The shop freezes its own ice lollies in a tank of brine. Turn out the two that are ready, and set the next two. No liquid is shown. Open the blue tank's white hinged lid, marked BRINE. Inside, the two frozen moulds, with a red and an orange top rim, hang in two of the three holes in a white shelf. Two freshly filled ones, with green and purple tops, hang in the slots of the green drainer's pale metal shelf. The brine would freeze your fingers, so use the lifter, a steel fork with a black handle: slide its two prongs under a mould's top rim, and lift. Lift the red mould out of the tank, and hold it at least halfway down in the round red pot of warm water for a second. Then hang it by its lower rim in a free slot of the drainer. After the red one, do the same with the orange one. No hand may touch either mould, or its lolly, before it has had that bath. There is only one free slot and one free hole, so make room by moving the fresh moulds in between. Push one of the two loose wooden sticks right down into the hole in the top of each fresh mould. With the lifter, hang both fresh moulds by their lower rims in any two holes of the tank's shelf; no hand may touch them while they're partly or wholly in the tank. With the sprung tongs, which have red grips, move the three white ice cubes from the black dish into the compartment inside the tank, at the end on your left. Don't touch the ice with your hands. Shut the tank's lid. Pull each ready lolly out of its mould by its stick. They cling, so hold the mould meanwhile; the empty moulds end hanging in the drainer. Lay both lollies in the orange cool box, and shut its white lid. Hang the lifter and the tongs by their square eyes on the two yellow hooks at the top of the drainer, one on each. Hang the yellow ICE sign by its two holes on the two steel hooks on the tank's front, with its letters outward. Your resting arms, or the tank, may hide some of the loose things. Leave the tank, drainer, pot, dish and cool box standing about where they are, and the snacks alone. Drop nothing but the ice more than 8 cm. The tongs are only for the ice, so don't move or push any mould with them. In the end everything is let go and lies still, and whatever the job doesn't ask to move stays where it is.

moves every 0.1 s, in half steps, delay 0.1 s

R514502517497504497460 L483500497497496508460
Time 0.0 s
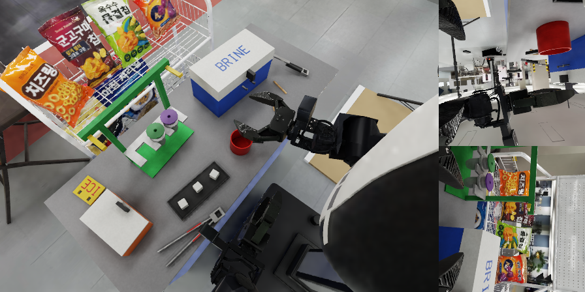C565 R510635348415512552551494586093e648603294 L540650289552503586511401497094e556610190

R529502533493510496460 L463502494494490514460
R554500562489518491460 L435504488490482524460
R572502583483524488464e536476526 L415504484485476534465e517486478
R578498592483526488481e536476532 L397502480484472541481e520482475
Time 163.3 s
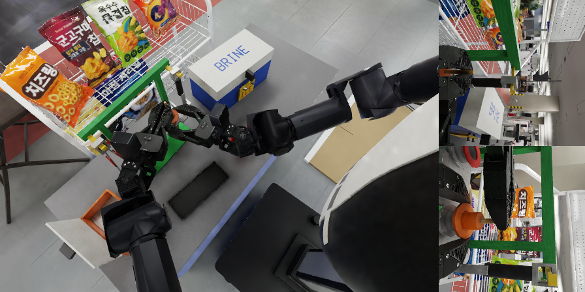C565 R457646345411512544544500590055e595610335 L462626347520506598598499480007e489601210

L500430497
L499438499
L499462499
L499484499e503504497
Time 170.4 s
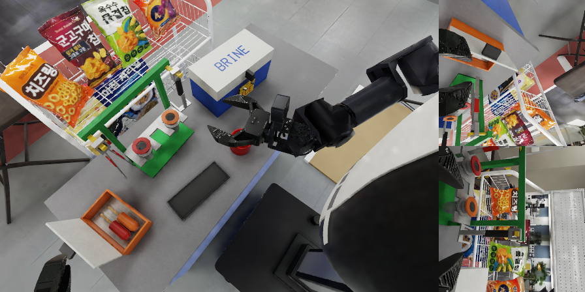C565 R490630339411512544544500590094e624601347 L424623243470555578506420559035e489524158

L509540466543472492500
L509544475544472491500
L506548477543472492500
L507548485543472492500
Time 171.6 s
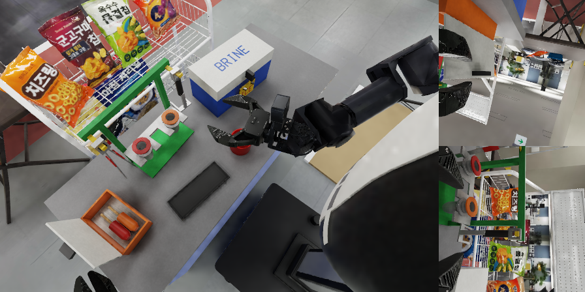C565 R490630339411512544544500590094e624601347 L422641239432495573485403479035e486564163

L465494536
L478494521
L490496507e507508499
Le507508496
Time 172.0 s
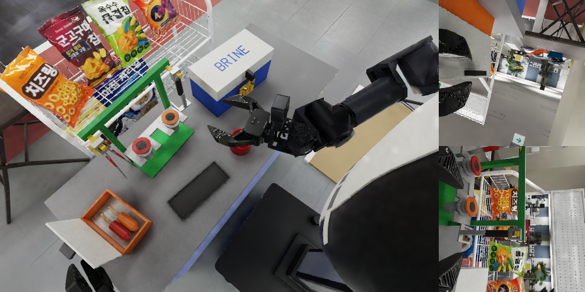C565 R490630339411512544544500590094e624601347 L417640244432494573486403479035e486567164

L501504499
L503504500
hold
hold
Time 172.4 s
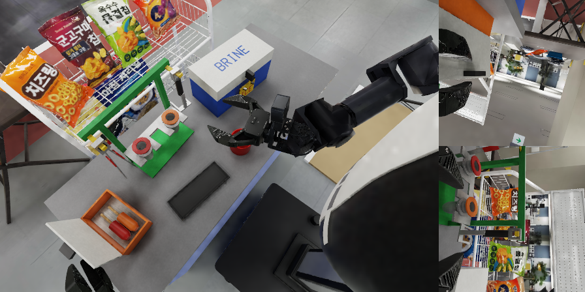C565 R490630339411512544544500590094e624601347 L418640243431495573485403479035e486567164

hold
hold
hold
hold
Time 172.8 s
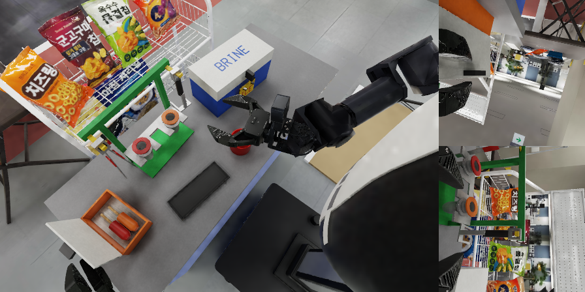C565 R490630339411512544544500590094e624601347 L417640243431494573485403479035e486568164

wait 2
L486498514
L471496528
L461488535
L460486533
L476490521501500501473
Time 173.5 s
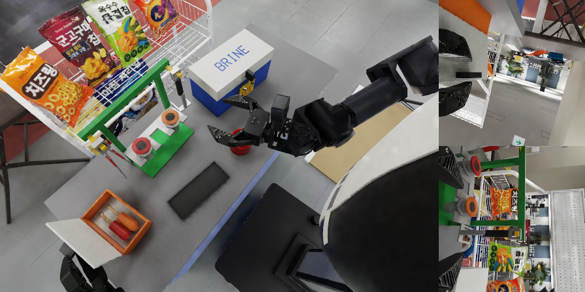C565 R490630339411512544544500590094e624601347 L412640249432495573485403479035e486570166

L490492507501500501473
L497496500501500501480
L499496501501500501493
hold
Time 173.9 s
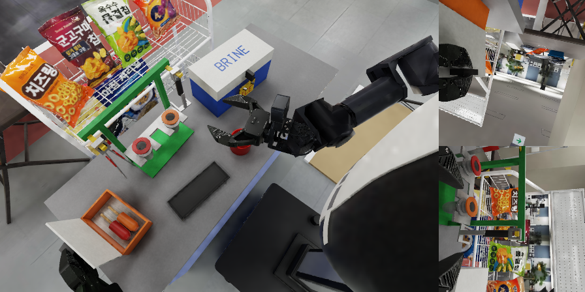C565 R490630339411512544544500590094e624601347 L411639250432494573485403478010e485570166

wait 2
L504496507490500507500
L510494516481500512500
L519490526470504521500e507484485
L526488533460504528500e509484483
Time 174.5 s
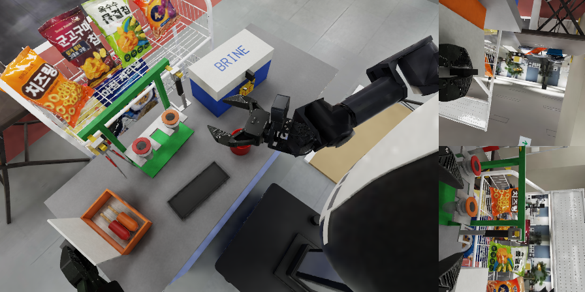C565 R490630339411512544544500590094e624601347 L412638254433497574496400493010e485569165

L531492534457504528500
L533496537457504528500
L533502537456504529500
L533506540456504529500
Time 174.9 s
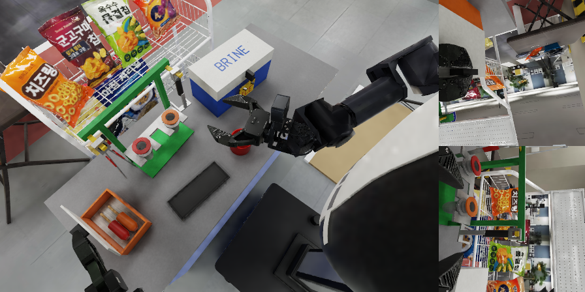C565 R490630339411512544544500590094e624601347 L417637261434508574518405526011e486568164

L533514540456504526500
L532518539456504526500
L529522536456504526500
L526526533454504528500
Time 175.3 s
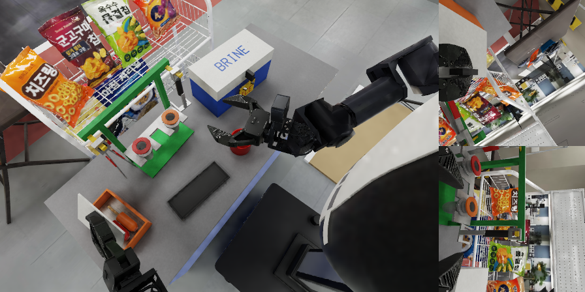C565 R490630339411512544544500590094e624601347 L423640269433519571537425555011e486573167

L524532530454504528500
L522534529454504528500e505532520
L519538526454504528500e505530520
L514540520456502529500
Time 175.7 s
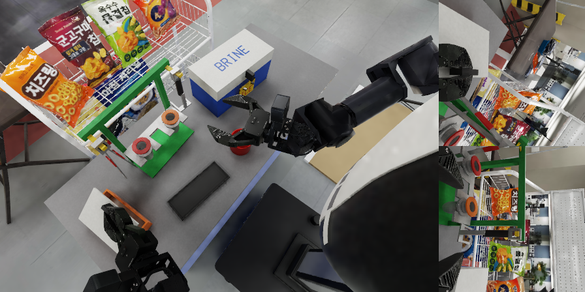C565 R490630339411512544544500590094e624601347 L427647275429529564551458575010e486578172

L511542517454502528500
L508542514456502526500
L503532509466500519500
L501524504477500514500
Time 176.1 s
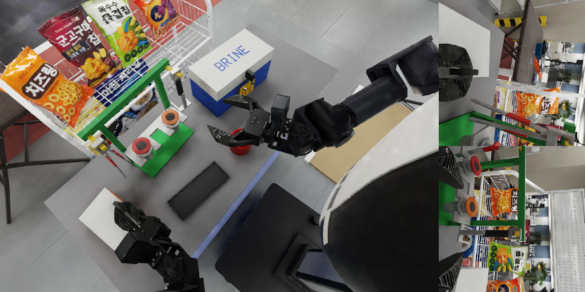C565 R490630339411512544544500590094e624601347 L430655278424534555556493582011e485583176

L500510503490500507500
hold
hold
hold
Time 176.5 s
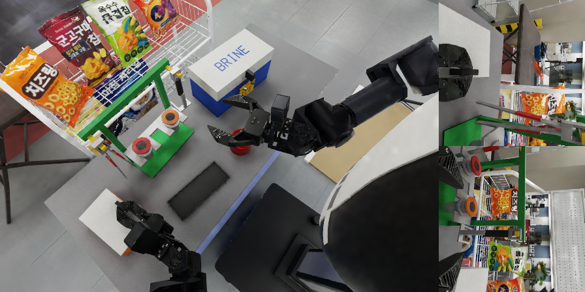C565 R490630339411512544544500590094e624601347 L430656278422534553556498583010e485584178

L500502500499502499520
L500502500499500499520
L499498499500500500516
L501500501500500500507
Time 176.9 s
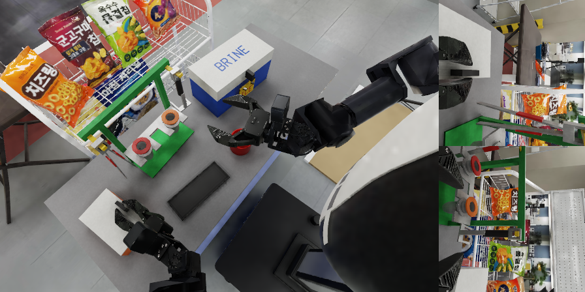C565 R490630339411512544544500590094e624601347 L430657278423534553556498583028e485584178

hold
hold
hold
hold
L511484492500500500540
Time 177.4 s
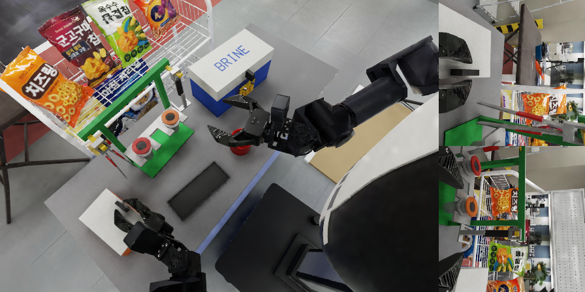C565 R490630339411512544544500590094e624601347 L430657278423534553556498583030e485582177

L521468485500500500540
L536452474500502500540
L547442465500502500537
L552438461499500499526
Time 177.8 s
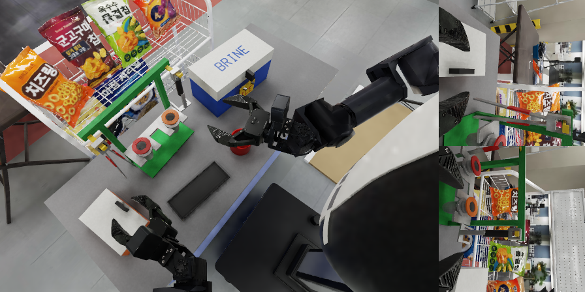C565 R490630339411512544544500590094e624601347 L436647274423533554557498582077e484576172

L553438463499500499516
L541450471500500500507
L530464476
L517482486
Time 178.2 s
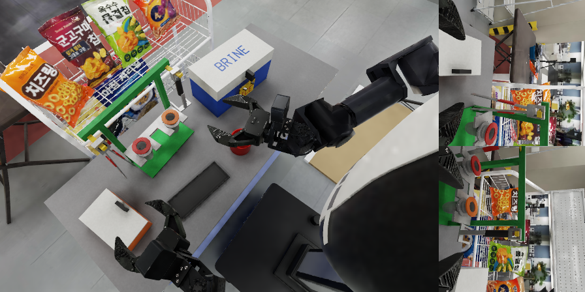C565 R490630339411512544544500590094e624601347 L444635268422533554556498583094e485568166

L506498494
L501504496
L501504496
L500502497
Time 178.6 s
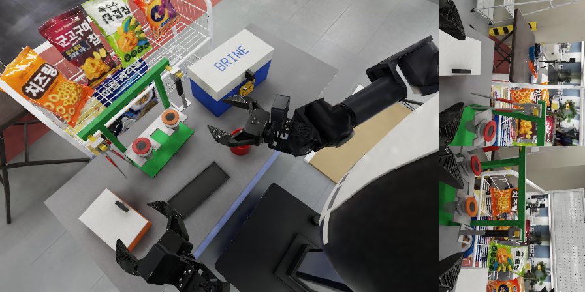C565 R490630339411512544544500590094e624601347 L445635268423533554556498583094e485567165

hold
hold
hold
hold
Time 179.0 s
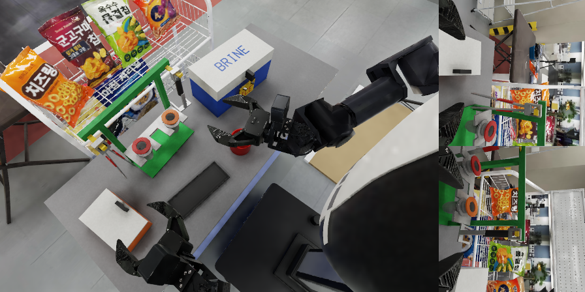C565 R490630339411512544544500590094e624601347 L445635268423534554556498583094e485567165

hold
hold
hold
hold
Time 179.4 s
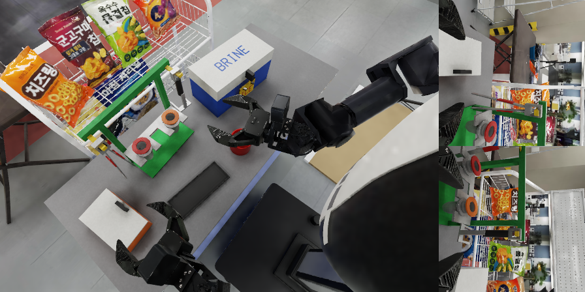C565 R490630339411512544544500590094e624601347 L445635268423534554556498583094e485567165

hold
hold
hold
hold
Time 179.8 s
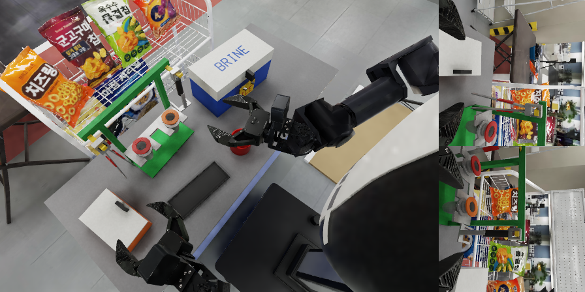C565 R490630339411512544544500590094e624601347 L445635268423534554556498583094e485567165

done
